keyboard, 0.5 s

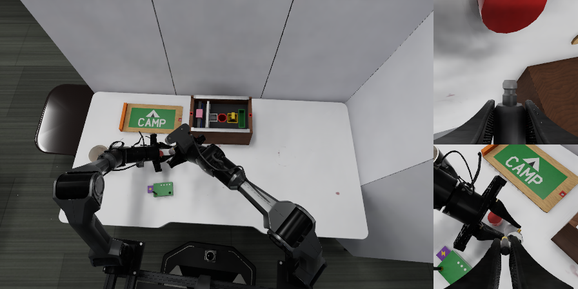R -132 773 304, -54 71 44, 70 10 70, 7. L -181 927 345, 72 62 31, -17 -29 94, 25. Camera 996, 0 93 38, 100 0 0

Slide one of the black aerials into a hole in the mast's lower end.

R> x7 L> r1 x24
